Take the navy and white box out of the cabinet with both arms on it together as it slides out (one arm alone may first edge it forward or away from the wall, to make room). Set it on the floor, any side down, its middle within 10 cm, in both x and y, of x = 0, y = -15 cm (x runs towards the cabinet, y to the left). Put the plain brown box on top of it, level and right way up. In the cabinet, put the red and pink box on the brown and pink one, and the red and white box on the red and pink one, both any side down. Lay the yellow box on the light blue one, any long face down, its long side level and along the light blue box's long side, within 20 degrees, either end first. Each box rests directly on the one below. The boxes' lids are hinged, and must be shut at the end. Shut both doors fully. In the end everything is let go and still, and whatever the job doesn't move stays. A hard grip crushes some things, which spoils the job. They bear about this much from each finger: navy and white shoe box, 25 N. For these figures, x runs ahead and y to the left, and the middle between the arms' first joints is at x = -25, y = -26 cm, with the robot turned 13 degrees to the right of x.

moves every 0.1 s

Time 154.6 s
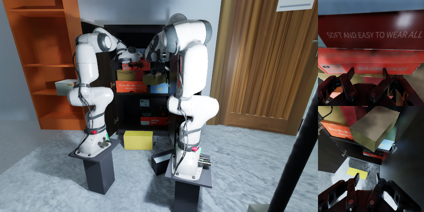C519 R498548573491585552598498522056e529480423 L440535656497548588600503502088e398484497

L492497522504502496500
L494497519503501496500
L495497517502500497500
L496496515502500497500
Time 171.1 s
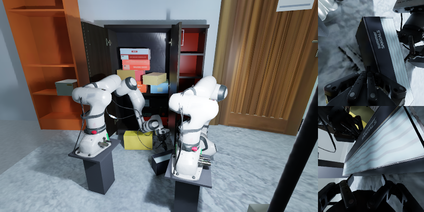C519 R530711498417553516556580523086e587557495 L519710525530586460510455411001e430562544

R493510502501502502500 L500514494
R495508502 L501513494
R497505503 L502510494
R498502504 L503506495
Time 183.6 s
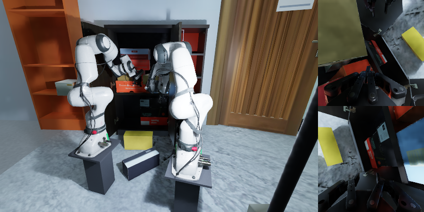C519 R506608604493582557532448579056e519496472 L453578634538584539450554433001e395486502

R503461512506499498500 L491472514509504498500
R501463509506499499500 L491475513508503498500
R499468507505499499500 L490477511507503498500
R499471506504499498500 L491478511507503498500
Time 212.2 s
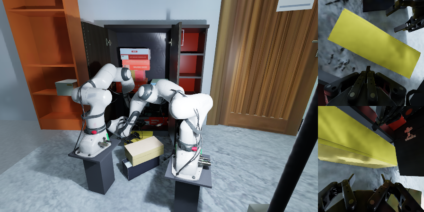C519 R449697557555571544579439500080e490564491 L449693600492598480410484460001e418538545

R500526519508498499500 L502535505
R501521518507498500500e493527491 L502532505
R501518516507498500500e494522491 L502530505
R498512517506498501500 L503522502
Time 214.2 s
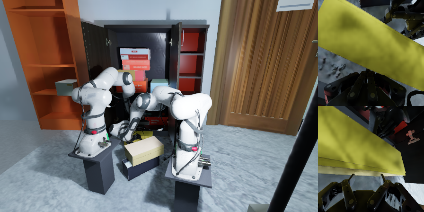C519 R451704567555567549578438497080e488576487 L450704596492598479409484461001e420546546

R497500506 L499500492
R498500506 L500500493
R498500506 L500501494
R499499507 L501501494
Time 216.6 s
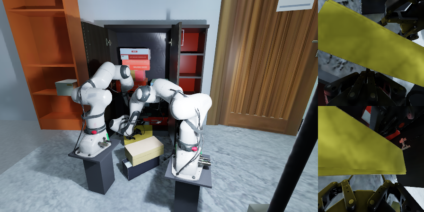C519 R451690570553566554578438498080e487560489 L447687598492597479411483457001e416532543

R516427522506487499500 L520453458486492494500
R518420520506486498500 L523446456485491493500
R514430521506487499500 L521457457486493494500
R513426521506486499500 L522453458486493494500
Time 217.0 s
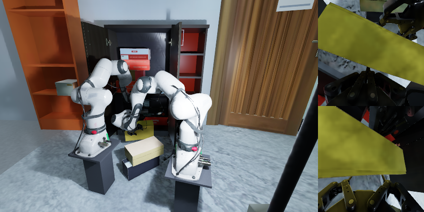C519 R455677570550565557578437503080e489544488 L449674598497597476414485452001e413523540

R514423521507485499500 L524450458486493493500
R515418521507484499500 L526444459486491493500
R511430521507486500500 L524457459487493493500
R511426520507486500500 L526453459487493493500
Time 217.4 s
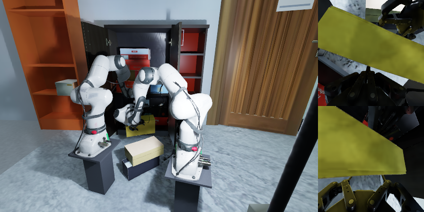C519 R459664570545564562577437509080e494530486 L451660597502596473416487447001e410515536

R511423519507485500500 L528451459486493492500
R512416519507484500500 L530444460486492491500
R508428520507486500500 L528456461487494492500
R508424519507485500500 L529452461488494491500
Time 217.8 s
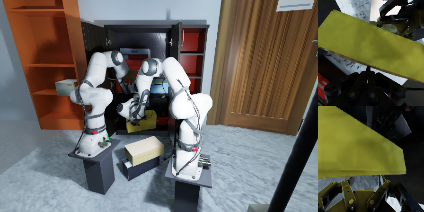C519 R463653570540564565577438513080e499519483 L453648597508595471419489442001e407509531

R509420517506485499500 L531450460488494491500
R510414517506484499500 L533444460488493490500
R506426518506486499500 L530455462489495491500
R506422517506485499500 L532451462489496490500
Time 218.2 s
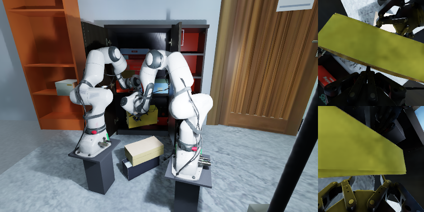C519 R467640570535565568577439519080e505507478 L455635596514595471423492437001e405502526

R507420515507485499500 L534448461489495489500
R509414514506484499500 L536442460490495488500
R505426514507486499500 L534454461490497489500
R505422513506486499500 L535450461491498489500
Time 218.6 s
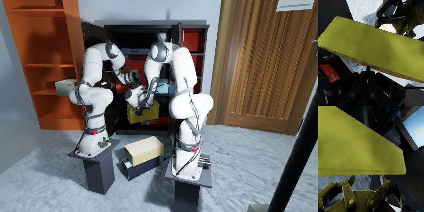C519 R471625569529566570575439526080e514496469 L458621594522593472427497432001e403495518

R506420511506486499500 L537447460492498488500
R508415510506486500500 L539441459492497487500
R504427511506488500500 L537452461492499488500
R505425508505488500500 L538448458493500487500
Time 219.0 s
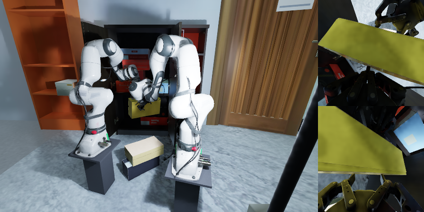C519 R475611569522566572573440532080e522489460 L460608593529592475432502427001e402490510

R506423506504488500500 L540445457494501487500
R508419504503488500500 L542439456494501485500
R504431505504490500500 L540449458494503487500
R504429503504490501500 L541446457495503487500
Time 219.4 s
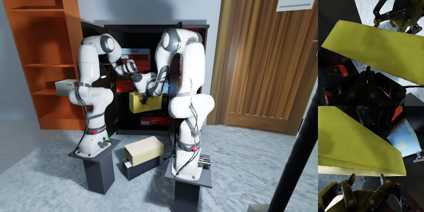C519 R479597567516567572571441539080e529483450 L463596591537591479436508424000e402486501

R504428502503490501500 L541442456496503486500
R501440504503491501500 L539453458495504487500
R502436504504490501500 L539446458496503486500
R502433503504488502500 L539439457497503485500
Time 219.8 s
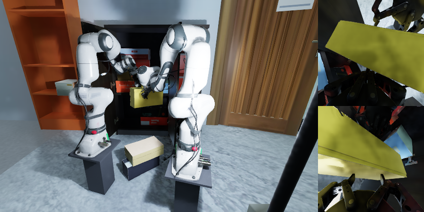C519 R482584566510568572569443544080e535480440 L466585590544589484441515421000e402483493

R501445505504490501500 L537449458496504487500
R501440504504489502500 L538442458498504486500
R500437504504487503500 L537436458499503485500
R497448505504489503500 L536447460498505486500
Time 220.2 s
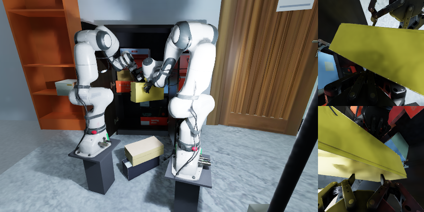C519 R485571566502568573566444551080e540479431 L468572589551586491446523419000e403481483

R496442505505487504500 L535440459500504486500
R493439505506485505500 L533435460501504485500
R491450505506487504500 L532446461500505487500
R489445505507485505500 L531439461501504486500
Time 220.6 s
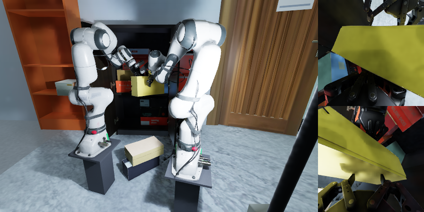C519 R487559567492566574561445556080e545479425 L468561588556583498453530417000e403480475

R487444511506484506500 L530436466504504485500
R487439517506481506500 L529429473506502483500
R486453515506486505500 L530441472504504485500
R487457524505488503500 L532444483506504486500
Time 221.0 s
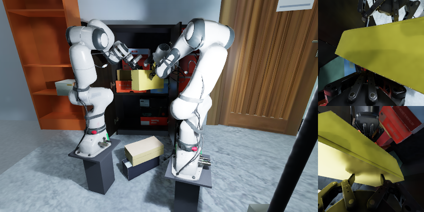C519 R489544571477562575555445563080e554480425 L467548588563577509462540417000e403479465

R486460532503489501500 L534446495507504486500
R484462541502490499500 L537448508508504486500
R484464547501491497500 L539450516509504486500
R481473541501494497500 L539454514508505487500
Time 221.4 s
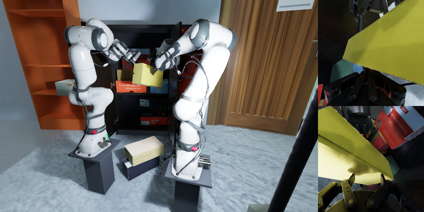C519 R492534581470562573549444567080e559481430 L466541594567572518470549418000e403480463

R480480543500495495500 L541454521508506487500
R478485544499496494500 L543454528508506487500
R475491538499497494500 L545455527507506487500
R474493539498497493500e449498531 L547455534508506487500
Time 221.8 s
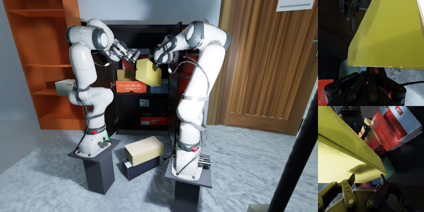C519 R495528593471563572545443568080e555481438 L466538601568569525475555420001e403479467

R474495541498498493500 L549455539509506487500
R475498535498498493500 L549457534508507488500
R476499539498498492500 L550458538508507487500
R476501541497499492500 L550458541509506487500
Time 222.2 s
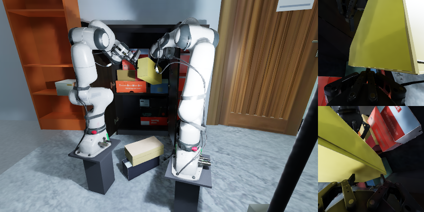C519 R496525604473565571541441570080e543481445 L468535612570564530479560423001e402479474

R475502536497499493500 L550459536508507488500
R475505540497499492500 L550460538509506488500
R476509543497499492500 L550460540509506488500
R478512541496499493500 L550461536509506488500
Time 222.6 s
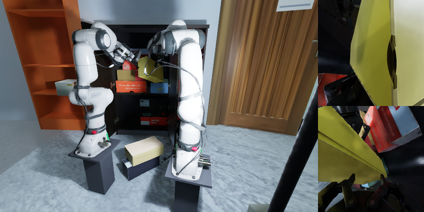C519 R496521615477567570537439570080e528484453 L469535624571560536483564426001e402480483

R481518545496500493500 L551463538509506488500
R481522548496500494500 L551464540510506488500
R481524545496500495500 L550465536509507488500
R481529547496500496500 L551469537510507488500
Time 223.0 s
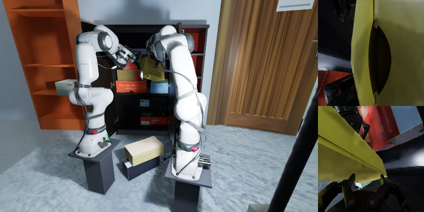C519 R498522627483570570532437571080e518491463 L471536635572556541486569429001e401483492

R481533549496500496500 L551472539510506488500
R479531540496499498500 L550471530509506488500
R480536538497499499500 L550476527508507489500
R480540536497499500500 L549479524508507489500
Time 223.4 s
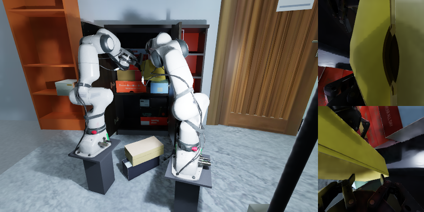C519 R499525637488571569528436571080e514499474 L473539645572553545490572432001e401486501

R480544531497499501500 L549482520508507489500
R480547527496499502500 L549485517508507489500
R479547522496499503500 L549486512507508490500
R478546517497499504500 L548485508506508490500
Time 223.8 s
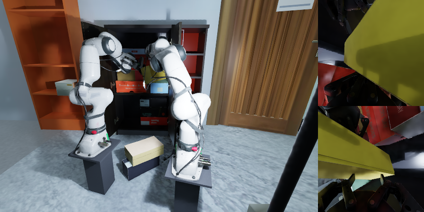C519 R501533643491572569526435571080e513505480 L474546650573550547491575434001e402488507

R476545512497499505500 L547485505505508491500
R500500500500500500500 L500500500500500500500
R500500500 L500500500
R501502499 L501497500
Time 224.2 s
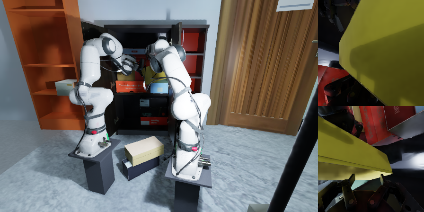C519 R501530645492570571525432569080e513506481 L475551649573551546491573433001e402489508

R504509498 L501489504
R507514497496501500500 L501483507503500499500
R508517497496501500500 L501480509503500498500
R508517497496501500500 L501480509503500498500
R508517497496501500500 L501480509503500498500
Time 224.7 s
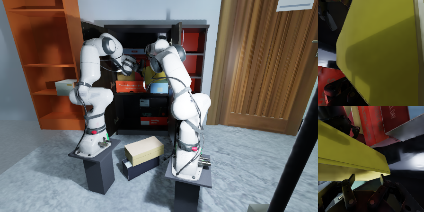C519 R500528645491569572525432569080e513506481 L475552648573552546490573432001e402489508

R508517497496501500500 L501481509503500498500
R506516496496501500500 L502484509502500498500
R503512497 L502490507
R499507497 L502497505
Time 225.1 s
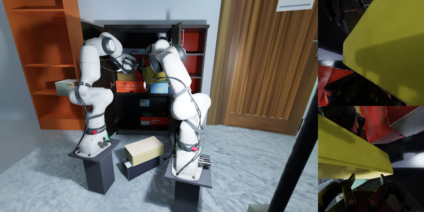C519 R503532645492571570525434571080e513506482 L475547650573550547492575434001e402488507

R498503498 L502502503
R497500498 L502504502
R498499499 L503504502
R498499499 L503503502
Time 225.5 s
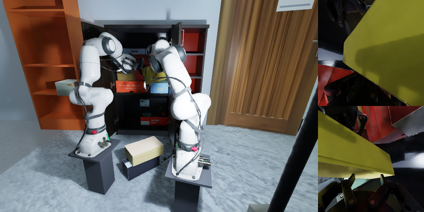C519 R502533644493572569525434571080e513506482 L474547650573550547492575434001e402488507

R498498499 L503502502
R498498499 L502501502
R499498499
R499498499
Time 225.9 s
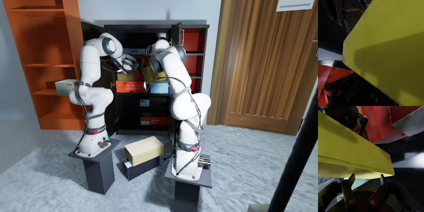C519 R502533644493572569525434571080e513506482 L475548651573549547492574434001e402489508

R499498499
R499498499
R499498499 L501499499
R500498499 L501499499
R500498499 L501499499
R500498500 L501499499
L501499499
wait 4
R498501501 L502498498
R496501503 L504498496
R494502504 L506497495
R492502505 L508496494
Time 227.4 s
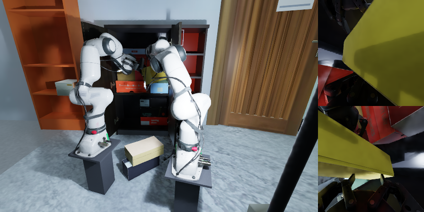C519 R502533644492572569525434571080e513506481 L475548651573549547492575434001e402489508

R493504507 L509496495
R494505508 L509496495
R495506510 L510496496
R496507512 L510496497
